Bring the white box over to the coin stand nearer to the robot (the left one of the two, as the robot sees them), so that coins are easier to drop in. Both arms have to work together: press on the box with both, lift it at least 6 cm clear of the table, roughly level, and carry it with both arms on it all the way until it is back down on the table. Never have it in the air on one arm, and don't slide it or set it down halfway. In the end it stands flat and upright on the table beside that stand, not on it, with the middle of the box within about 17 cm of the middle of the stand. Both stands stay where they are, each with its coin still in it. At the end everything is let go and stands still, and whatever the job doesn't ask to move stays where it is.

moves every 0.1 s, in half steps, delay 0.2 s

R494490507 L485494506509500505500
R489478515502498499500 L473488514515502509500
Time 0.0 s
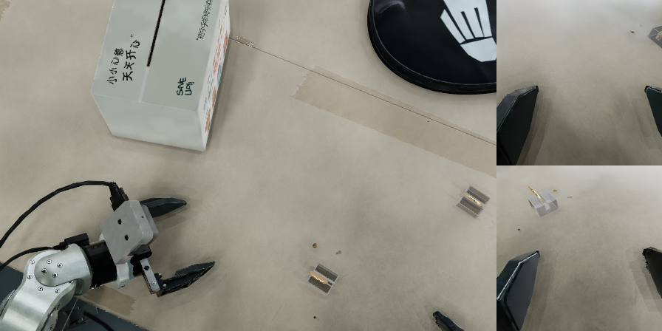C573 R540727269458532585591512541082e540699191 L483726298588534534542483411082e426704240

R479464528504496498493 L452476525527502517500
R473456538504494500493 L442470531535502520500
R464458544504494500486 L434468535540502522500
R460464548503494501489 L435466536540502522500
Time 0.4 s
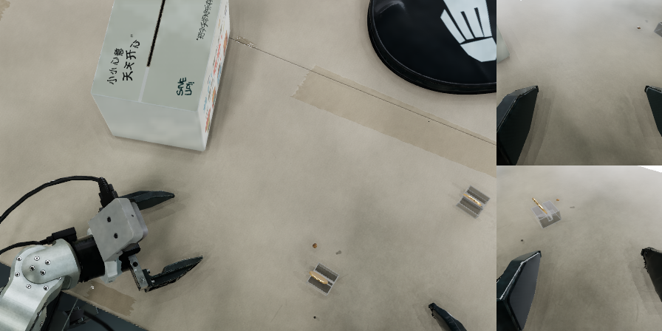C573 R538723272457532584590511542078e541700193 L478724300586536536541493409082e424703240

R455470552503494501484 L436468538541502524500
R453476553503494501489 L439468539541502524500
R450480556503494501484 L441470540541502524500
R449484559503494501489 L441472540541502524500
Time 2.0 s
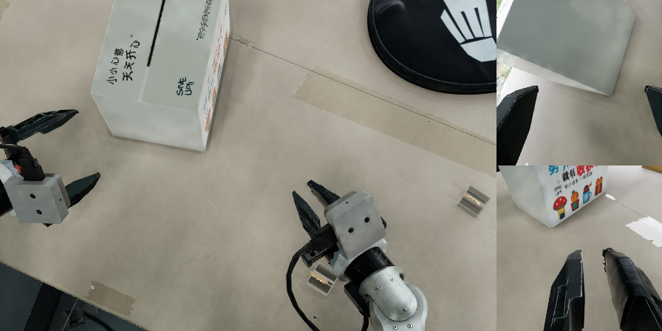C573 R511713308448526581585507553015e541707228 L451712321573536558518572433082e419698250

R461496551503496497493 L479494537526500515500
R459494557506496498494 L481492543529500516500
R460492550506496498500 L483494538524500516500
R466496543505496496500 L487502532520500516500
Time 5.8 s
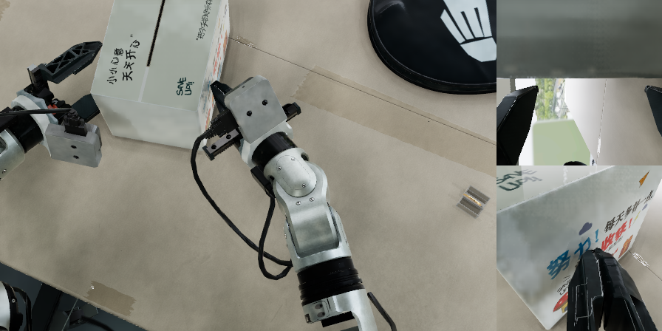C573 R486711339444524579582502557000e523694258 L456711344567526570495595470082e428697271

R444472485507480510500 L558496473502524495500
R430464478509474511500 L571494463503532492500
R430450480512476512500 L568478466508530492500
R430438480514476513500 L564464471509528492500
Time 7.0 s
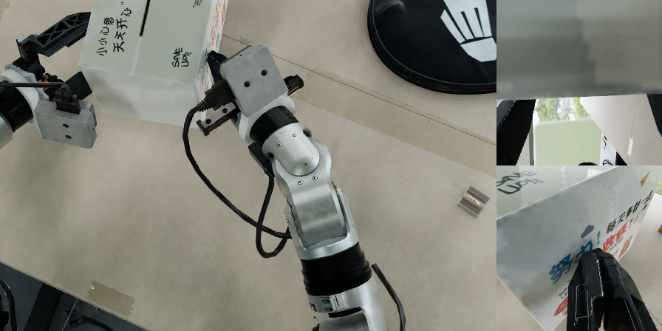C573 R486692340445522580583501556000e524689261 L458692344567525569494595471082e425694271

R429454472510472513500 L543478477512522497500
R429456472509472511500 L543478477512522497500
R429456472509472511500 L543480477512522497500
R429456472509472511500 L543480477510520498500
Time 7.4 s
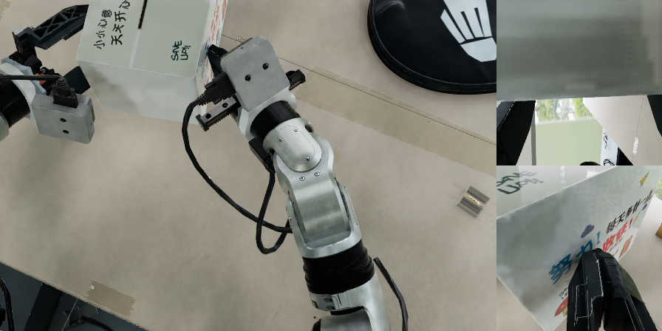C573 R486689340445522580583502556000e525688262 L458689344567526569494595470082e425693271

R429458472510472513500 L544480477510520498500
R429458472510472513500 L544480475510520498500
R429458472510472513500 L544480475512522497500
R429458472510472513500 L542480476512522497500
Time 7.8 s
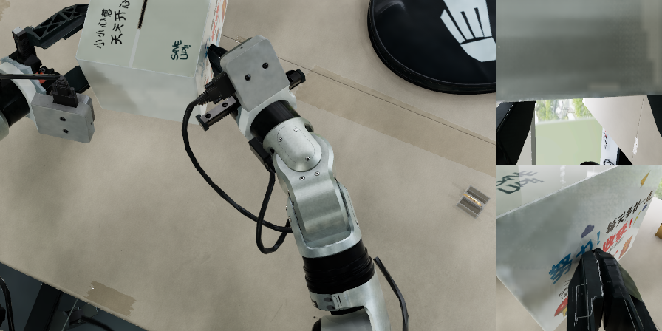C573 R486689340445522580583501556000e525688262 L458689344567526569494595470082e425693271

R429458472510472513500 L544480477512522497500
R429458472509472511500 L543480477512522497500
R446458460509474511500 L561480465512524497500
R465460450510476513500 L578478454512526497500
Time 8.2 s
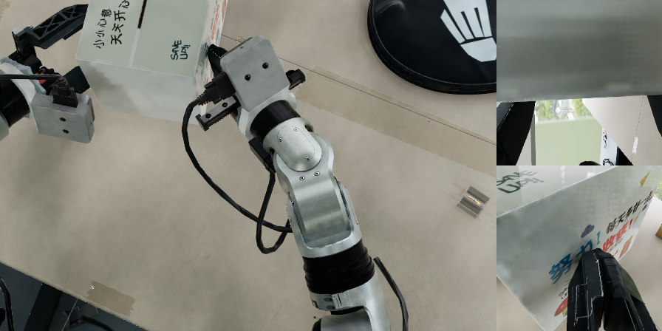C573 R486689340445522580583501556000e525688262 L458689344567526570494595470082e425693271

R486460436510480513500 L600478440512530497500
R496462430507480512500 L610480436510530498500
R487460438507478510500 L599478442510528498500
R487462438507478510500 L597480441510526498500
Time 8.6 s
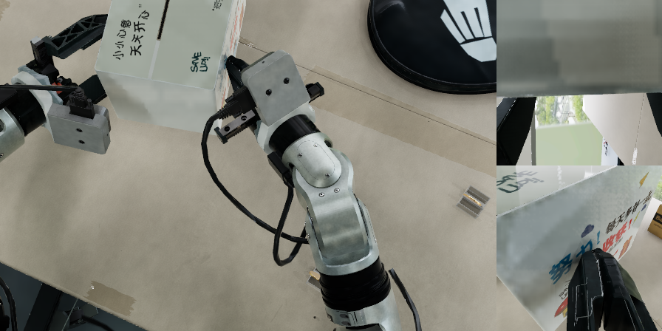C573 R492689335447521582584502554000e529692259 L465689340570525567494595470082e425695269

R490466435507478512500 L601482437511526500500
R485470439507478512500 L596486439510526498500
R487468440509478511500 L596482439510526498500
R493470438507478510500 L601484435510528498500
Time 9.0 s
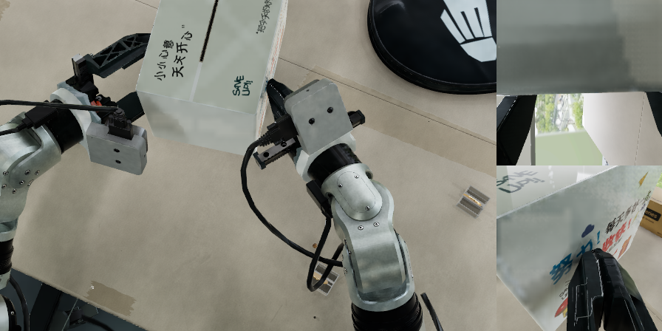C573 R503688329451522584587501550000e535696254 L475688334573525564493595471082e428699268

R489470444507476510500 L595484438510528498500
R491472443507476510500 L597484437510526498500
R497474442507478510500 L602484433511528500500
R492474447508478509500 L596484435510526498500
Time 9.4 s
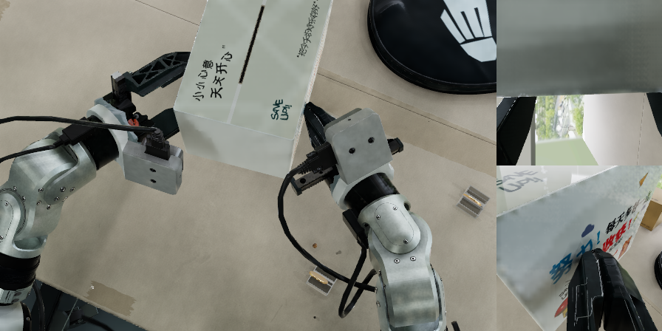C573 R512688322454522586588501547000e540698248 L485688329575525561492595471082e431702268

R492474447508478509500 L595484433510526498500
R499478446507478510500 L601486431510528498500
R494478450507478510500 L594486434508528499500
R492490451507478510500 L593496432510528498500
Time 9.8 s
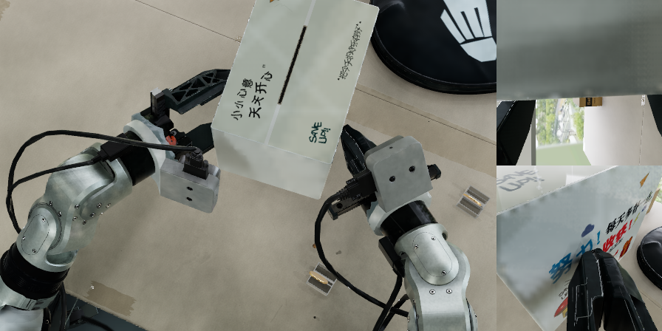C573 R522688316458522588590500543000e545699242 L495688324577525558491595471082e435704269

R498502451508478509500 L598506428509528496500
R496522456509480507500 L597528426508528494500
R486532467512478508500 L586538431510528493500
R469520478510476509500 L566524441510526493500
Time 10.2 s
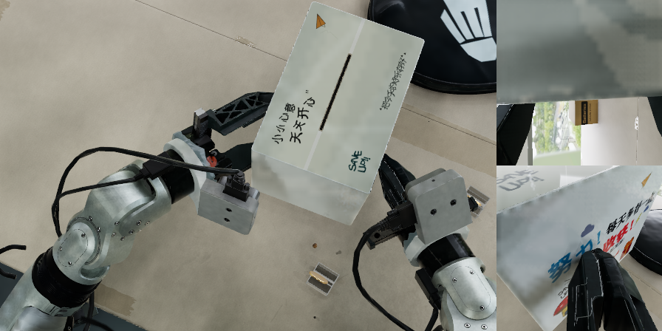C573 R531692309461522589592501540000e548701233 L505691319579526555489595471082e440707269

R460522487509476507500 L558526447510528493500
R452522494509478507500 L552524449509528492500
R450532495508478508500 L552534448506528493500
R450510495509478507500 L550512448508526492500
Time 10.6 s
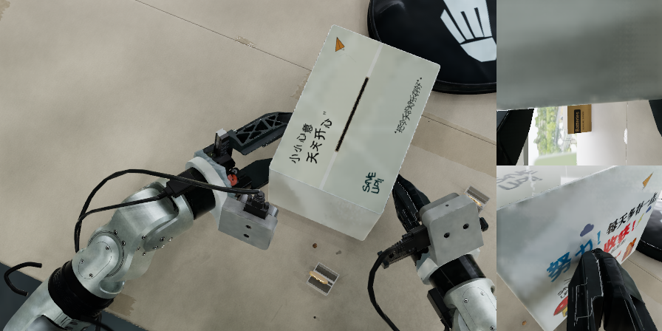C573 R535700306461521590592501540000e548704226 L509700317580525555489595472082e441709265

R454502494509478507500 L548504449506526493500
R455500495508480508500 L546502450506526493500
R456506495506482508500 L544506451504524494500
R456502495508482508500 L543502453504524494500
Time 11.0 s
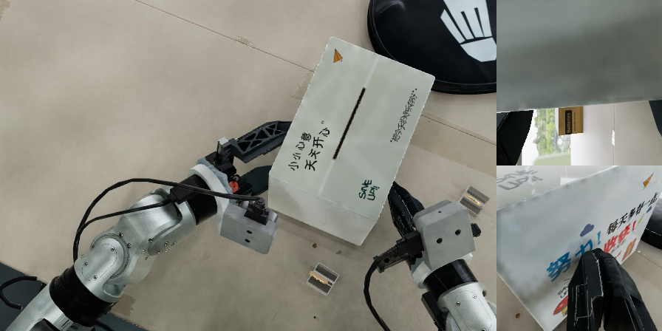C573 R535706306461522589592501540000e546705223 L509706317580525555489595472082e441710263

R459498496508482508500 L543498453504524494500
R462496497507482506500 L544498455506522493500
R462498497505484507500 L542498456506522493500
R464498496505484507500 L542498456504522494500
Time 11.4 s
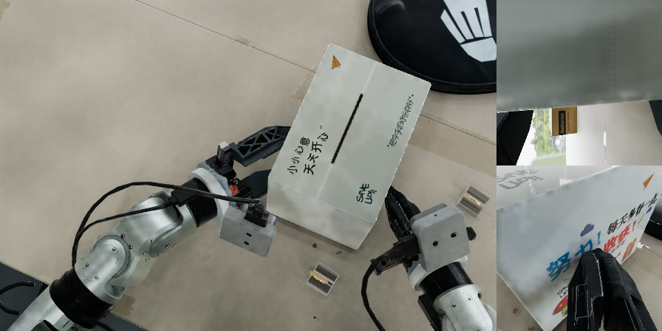C573 R535710306461523589592502540000e545706223 L509710317580527554488595471082e440710262

R464492496508484508500 L542494456504522494500
R464490496508484508500 L542492456504522494500
R463490494506486508500 L542490456502522495500
R461490495505486507500 L541490454502522495500
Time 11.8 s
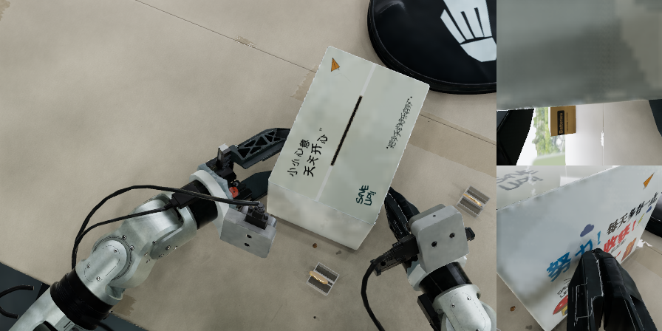C573 R535711306461523589592502540000e545706222 L509711317580526555489595472082e440710262

R461488495505484507500 L541490454502522495500
R461488495505484507500 L541490454502522495500
R461488495503484507500 L541490454502522495500
R461488495503484507500 L541490454502522495500
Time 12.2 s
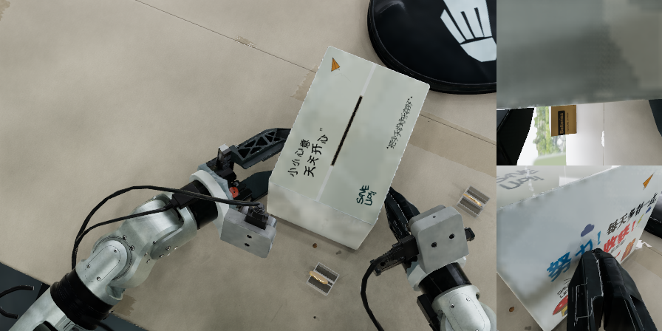C573 R535711306461522589592501540000e544706222 L509711317580525555489595472082e440710262

R461488495503484507500 L541490454502522495500
R477494497502490506500 L527494471501514497500
R495500498499498503500 L512498488499504498500
R507500497498500501500 L499498498500500500500
R521500493496502500500 L488496507500498500500
R531490476 L468486503
R547476462 L449472502
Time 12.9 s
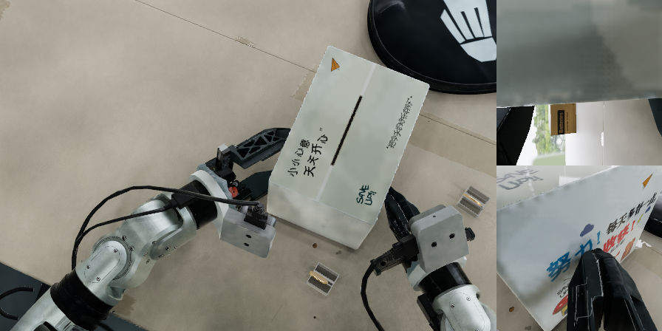C573 R535711306461523589592502540000e545706222 L509711317580526555489595472082e440710261

R549452453498504501533 L448444496
R543434453499502503533 L455420491
R534422457499502503540 L463410490
R529420461499502503540 L466410493
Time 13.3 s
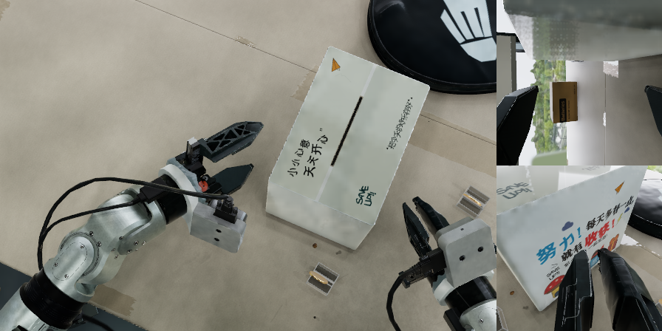C573 R541705301461524589592501540018e548704219 L500706318579527555487595471082e434707261

R521432472499502503540 L476426495
R517448478499502503526 L483440496
R512476486497502503511 L492468497
R509492490 L497484499
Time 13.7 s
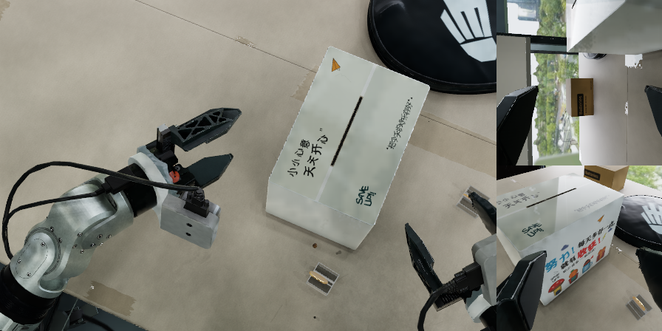C573 R545692296461522589592501540075e553699218 L494692317580526554488595472082e430704263

R508500494
R508502494
R508502494
R509502496
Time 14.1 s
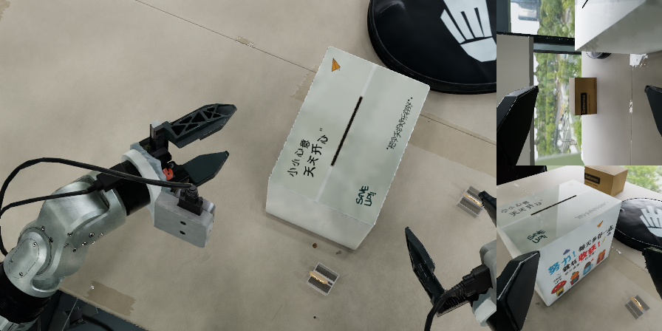C573 R545690295460522589592502540081e555698219 L494690316580525554489595472082e429703264

R507504497
R506504498
R504504498
hold
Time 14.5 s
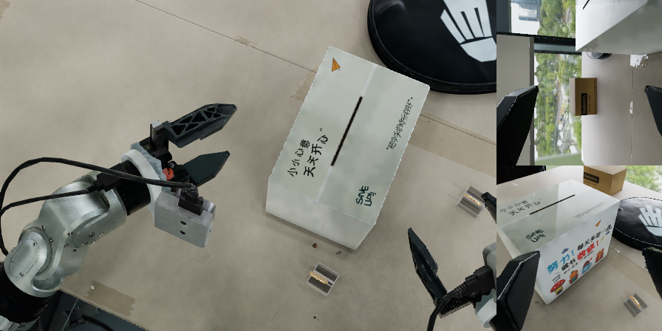C573 R546690295461523589592502540081e555698219 L494689316580525554489595472082e430703264

hold
hold
hold
hold
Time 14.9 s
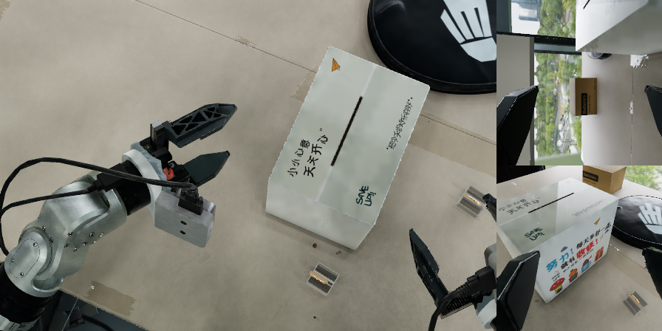C573 R546690295461523589592503539081e555698218 L494689316580525554489595472082e430703264

hold
hold
hold
hold
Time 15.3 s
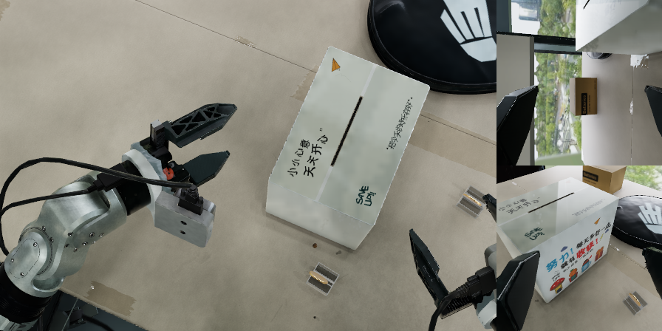C573 R546690295461523589592503539081e555698218 L494689316580525554489595472082e430703264

hold
hold
hold
hold
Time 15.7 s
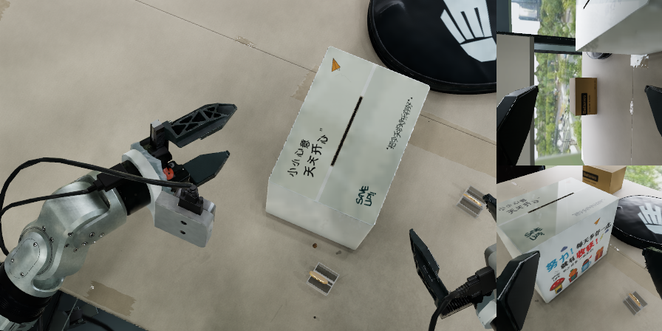C573 R546690295461523589592503539081e555698218 L494689316580525554489595472082e430703264

done
